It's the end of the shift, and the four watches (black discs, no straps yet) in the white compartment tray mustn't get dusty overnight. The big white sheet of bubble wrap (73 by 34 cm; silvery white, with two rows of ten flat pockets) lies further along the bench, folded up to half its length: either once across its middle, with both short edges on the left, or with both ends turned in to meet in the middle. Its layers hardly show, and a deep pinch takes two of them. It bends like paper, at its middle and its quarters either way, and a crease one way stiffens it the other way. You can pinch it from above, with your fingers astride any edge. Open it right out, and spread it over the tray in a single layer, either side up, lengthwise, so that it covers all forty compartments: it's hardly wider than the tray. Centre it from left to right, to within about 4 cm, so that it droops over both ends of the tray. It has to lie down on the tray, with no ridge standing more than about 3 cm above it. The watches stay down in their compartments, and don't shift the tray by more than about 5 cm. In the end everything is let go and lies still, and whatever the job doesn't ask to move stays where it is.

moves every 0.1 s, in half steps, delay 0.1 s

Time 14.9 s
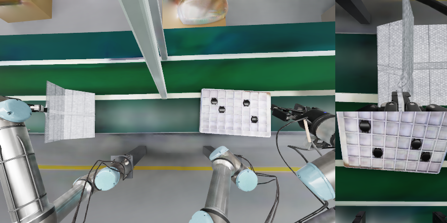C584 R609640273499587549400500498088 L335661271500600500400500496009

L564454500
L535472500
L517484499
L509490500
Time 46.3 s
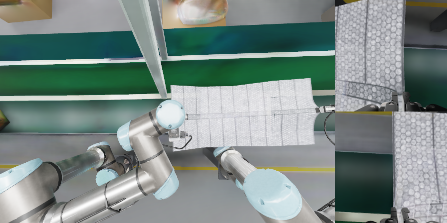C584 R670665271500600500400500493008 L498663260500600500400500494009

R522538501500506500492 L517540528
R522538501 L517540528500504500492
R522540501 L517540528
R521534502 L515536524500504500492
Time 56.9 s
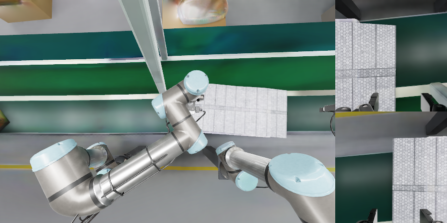C584 R694678272500600500400500508060 L517679285500600500400500508060

R500508500
R500508500
R500506500
hold
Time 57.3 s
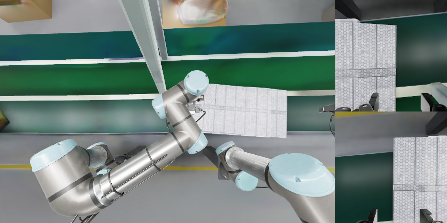C584 R694679272500600500400500508060 L517679285500600501400500508060

hold
hold
hold
hold
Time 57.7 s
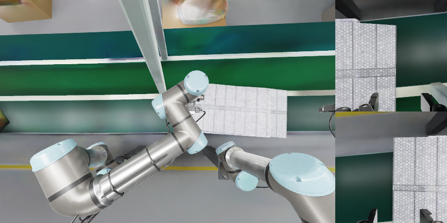C584 R694679272500600500400500508060 L517679285500600500400500508060

hold
hold
hold
hold
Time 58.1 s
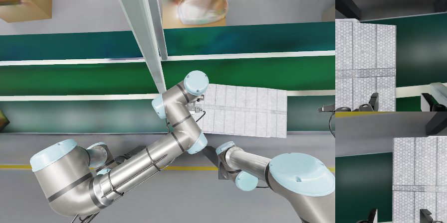C584 R694679272500600500400500508060 L517679285500600500400500508060

hold
hold
hold
hold
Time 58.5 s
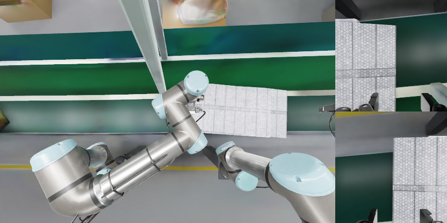C584 R694679272500600500400500508060 L517679285500600500400500508060

hold
hold
hold
hold
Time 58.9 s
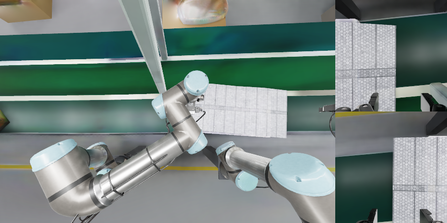C584 R694679272500600500400500508060 L517679285500600500400500508060

done
